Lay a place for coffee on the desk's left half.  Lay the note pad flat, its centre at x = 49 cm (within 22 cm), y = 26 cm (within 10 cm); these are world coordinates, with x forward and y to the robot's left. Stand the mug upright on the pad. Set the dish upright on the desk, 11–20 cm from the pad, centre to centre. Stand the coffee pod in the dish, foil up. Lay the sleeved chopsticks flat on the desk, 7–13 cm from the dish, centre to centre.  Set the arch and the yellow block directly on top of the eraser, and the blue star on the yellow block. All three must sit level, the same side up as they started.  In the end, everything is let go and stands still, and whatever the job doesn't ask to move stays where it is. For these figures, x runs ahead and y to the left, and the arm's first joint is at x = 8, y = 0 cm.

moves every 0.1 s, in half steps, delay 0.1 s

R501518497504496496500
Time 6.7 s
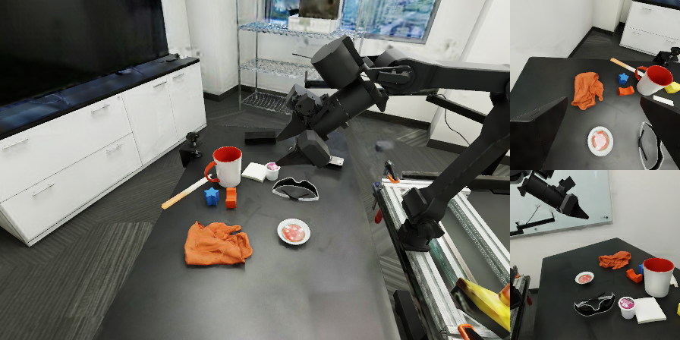C538 R509579366426567505506499600086

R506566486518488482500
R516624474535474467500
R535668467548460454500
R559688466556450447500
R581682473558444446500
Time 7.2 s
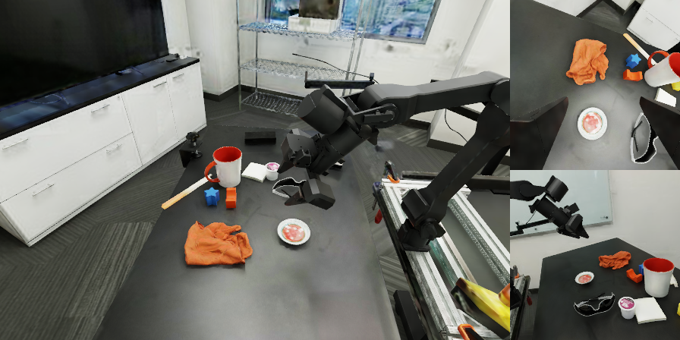C538 R515605360443581510482476595086

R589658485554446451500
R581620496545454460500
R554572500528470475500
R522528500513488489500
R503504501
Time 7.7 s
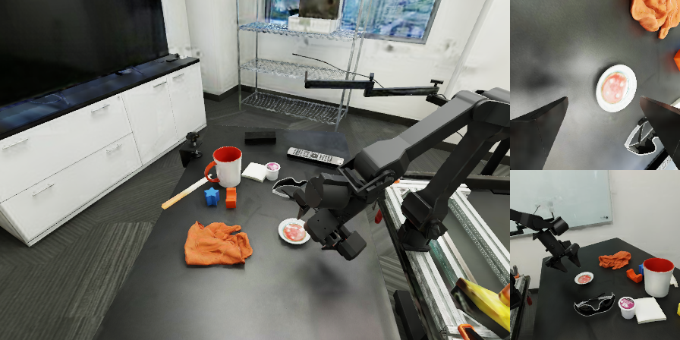C538 R533635358465591524439459567086

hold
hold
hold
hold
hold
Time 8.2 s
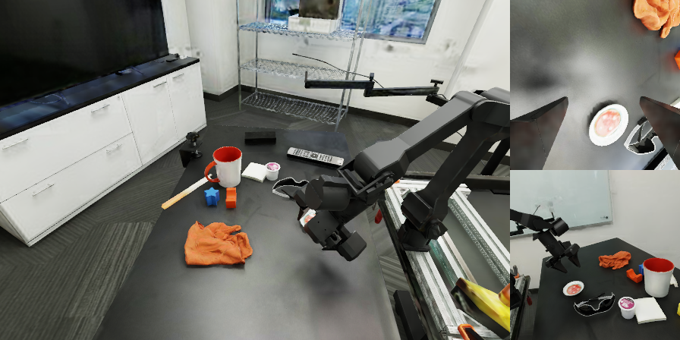C538 R533635358465591525439458567086

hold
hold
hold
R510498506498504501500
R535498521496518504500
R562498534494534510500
